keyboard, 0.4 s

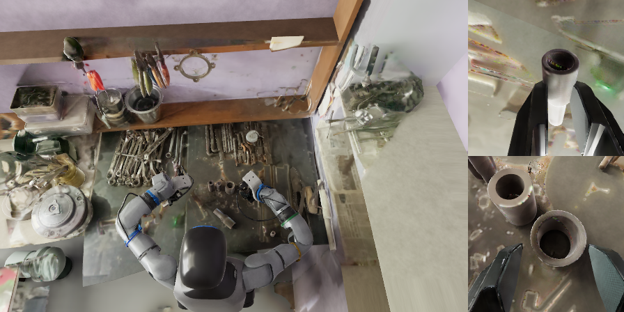R 78 1068 453, -48 73 50, 72 0 70, 54. L -208 1052 407, 14 99 5, 42 -2 -91, 16. Camera 1119, 2 87 49, 100 -2 0

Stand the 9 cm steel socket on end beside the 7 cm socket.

R> d1 r5 s2 x1 L> d18 r8 w11 i5 q1 l10 x16
